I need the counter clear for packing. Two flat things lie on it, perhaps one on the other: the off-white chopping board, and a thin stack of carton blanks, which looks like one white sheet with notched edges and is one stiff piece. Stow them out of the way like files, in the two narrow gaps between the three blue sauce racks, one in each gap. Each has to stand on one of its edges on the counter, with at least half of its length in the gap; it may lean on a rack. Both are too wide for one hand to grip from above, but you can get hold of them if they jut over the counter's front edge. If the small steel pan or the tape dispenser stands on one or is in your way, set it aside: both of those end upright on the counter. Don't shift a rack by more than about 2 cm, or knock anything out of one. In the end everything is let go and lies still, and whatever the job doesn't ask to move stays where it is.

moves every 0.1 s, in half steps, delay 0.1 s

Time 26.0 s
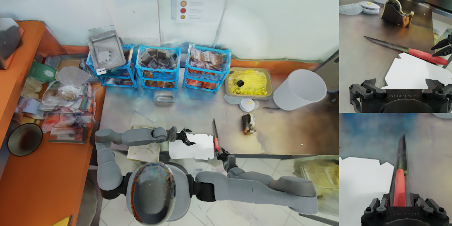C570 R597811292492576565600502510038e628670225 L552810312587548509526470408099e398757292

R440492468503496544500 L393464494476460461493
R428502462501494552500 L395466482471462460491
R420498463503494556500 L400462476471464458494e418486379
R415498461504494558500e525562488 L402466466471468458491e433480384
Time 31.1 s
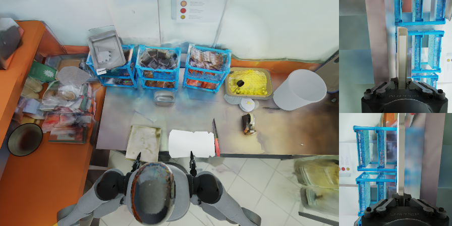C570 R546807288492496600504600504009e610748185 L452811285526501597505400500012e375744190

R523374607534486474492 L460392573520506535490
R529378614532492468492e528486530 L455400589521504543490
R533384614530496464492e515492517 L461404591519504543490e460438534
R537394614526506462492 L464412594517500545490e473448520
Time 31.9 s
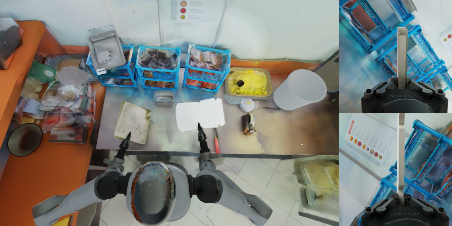C570 R557771332482477596554579529009e620745199 L436785318528505596563424486012e360724201

R472436594503520452492 L504446598513498549490
R435448582497518450492e442600530 L512450599511498549490
R418458575493518450492e414624533 L516450599511498549490e510572529
R404468564489520453492 L520456595509496550490e520590531
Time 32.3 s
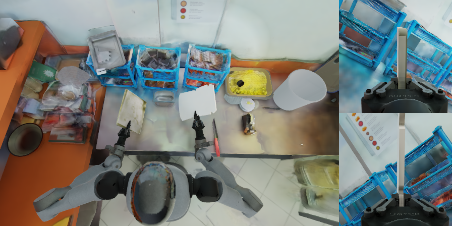C570 R549765350488488599584552517009e613759207 L436780337523512597587454485012e359729208

R389474559487518449492 L512460595509490548490
R381486545485516451492 L513464585509492544490
R388490535483516451492e368592596 L512472573506494540490
R429500522486514463492e398560564 L503486548504496530490
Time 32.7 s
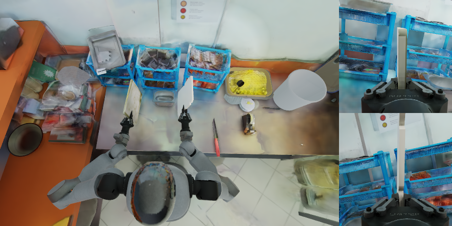C570 R530766361501504600599516499009e593781222 L438778354513517598599487489012e363745217

R471504514490512475492 L496488530503496520490
R500500508497508486492 L497490514503498510490
R498490504 L501484510
R500486502 L502480506e506508498
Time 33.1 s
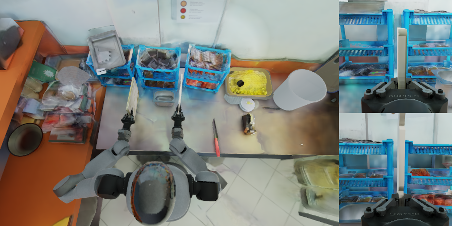C570 R523769363508511599600499492009e581788230 L437779359509519598600500491012e365751222

R500486502 L502480506
R502486502 L500482506
R502486502 L500482506
R500488500 L500484504
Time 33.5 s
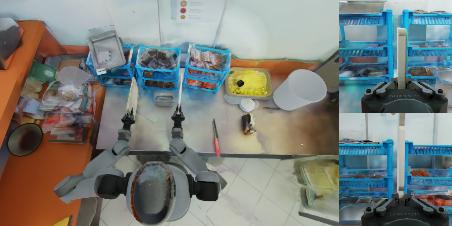C570 R523768363508511599600499492009e581788230 L437778359509519598600500491012e365751222

R500492500 L500486504
R500494500 L502492502
L502496500
hold
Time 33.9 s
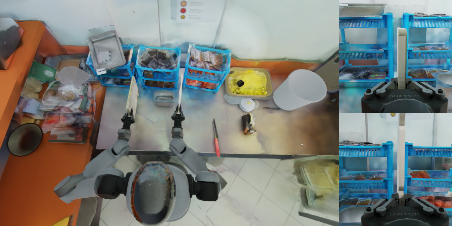C570 R523767363508510599600500491009e581788230 L437777359509518598600500491012e365751222

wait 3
R510496529502502498492 L500492534502498498490
R518492561 L500484566504496498490
R522500601 L500490606
R520506623 L504508626
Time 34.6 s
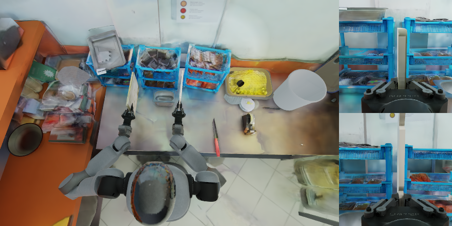C570 R525766371509509599600499491009e579788236 L438773368508515599600499492012e370758227

R520512631 L504516634e566572590
R518512631498504498492 L502520632e568562590
R516520623 L504528626496498500490
R511526618496500500492 L501534620494498502490
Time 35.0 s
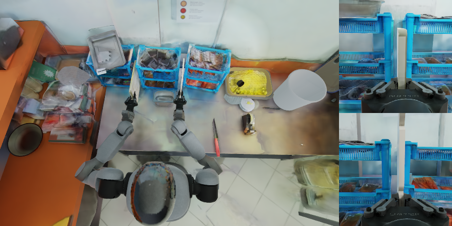C570 R527767396510509599600499490009e575787253 L440775394508515599600499492012e382771245

R512542599 L502548602
R511550585 L501560586
R508546562 L502556562
R503538546500498500492e504484532 L501542546498500500490e532512528
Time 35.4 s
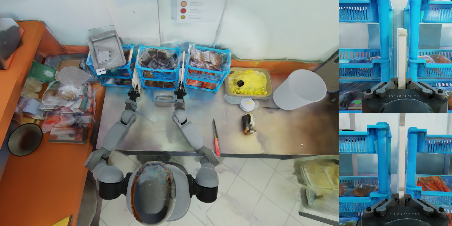C570 R529774414509510599600499491009e571785265 L442782413508516598600499492012e390775259

R499520522e515486521 L501520524e519508511
R500512506 L498510506500502500490
R504506498500500500514 L496502500500500500514
R502506500500500502509 L496504500500500500512
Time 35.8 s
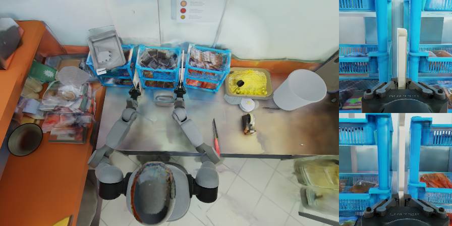C570 R528777418508509599600499492009e572783268 L443786417509516598600500491012e394776262

R504508500498500500506 L498506500498500500510
R502516500e512494503 L500520496
R502516500e510494503 L500522496
R502512500 L500522496
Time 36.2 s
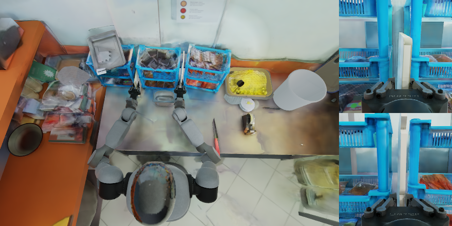C570 R529776418508509599600500492017e573782269 L442784417509515599600499491022e393776262

R502510498 L500518496
R502508498 L500514498
R502508498 L498510498
R500504500 L500506498
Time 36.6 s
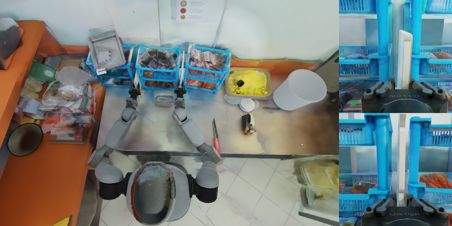C570 R529777418508509599600499492017e573782269 L442785417509516598600499491022e393776262

L500504498
hold
hold
hold
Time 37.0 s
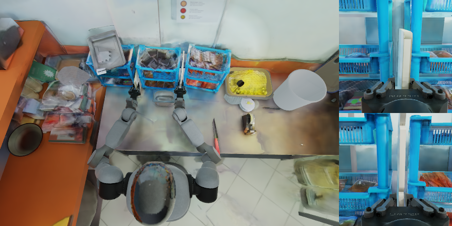C570 R529777418508510599600499492017e574782268 L442786417509517598600500491023e393776261

hold
R494496474 L501496476
R491494450502498502500 L501490450
R484494427 L500484430502502500500
R487494419 L499476424
R486490409500498500518 L497476414502502500514
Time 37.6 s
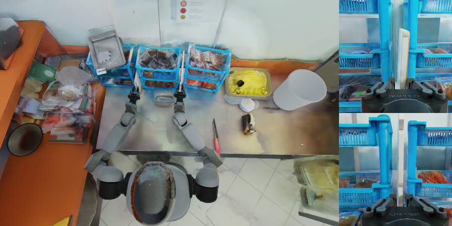C570 R528777408508509599600500492017e576784262 L441786406509517598600500491023e389775253

R488488403500498500518 L498472408502502500514
R494490426500500500523 L496476430502500498519e484496439
R497494452500502500514 L497480458502498498511e499504458
R503496480500502500508 L497488482502498498507
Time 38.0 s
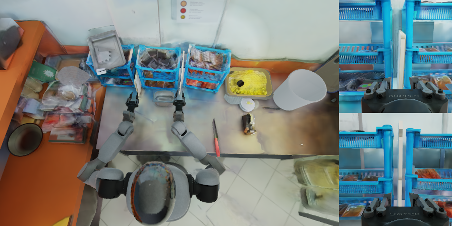C570 R526776393508510599600500492036e580786252 L440783392509517598600500491038e383773242

R500498492 L500492496
L498494502
L500492502
L500492502
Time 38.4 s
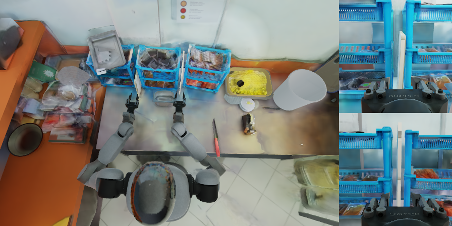C570 R526775391508510599600500492044e580786250 L440782390509517598600499491044e383773239

L500494502
L500494502
L500496502
hold
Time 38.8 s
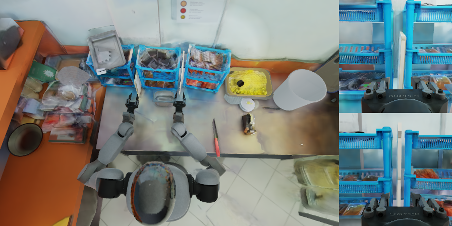C570 R526775391508510599600500492044e580786250 L440782390508517598600499492044e383773239

hold
hold
hold
hold
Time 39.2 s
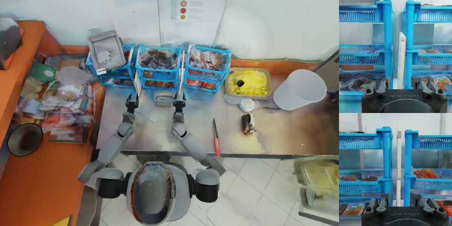C570 R526775391509510599600500491044e580786250 L440782390508516598600499492044e383773239

hold
hold
hold
hold
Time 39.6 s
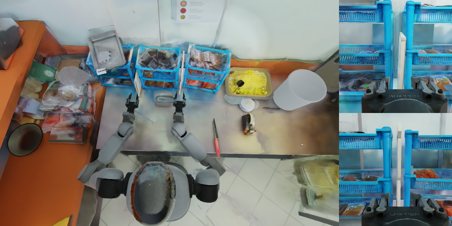C570 R526775391509510599600500491044e580786250 L440782390508516598600499492044e383773239

done
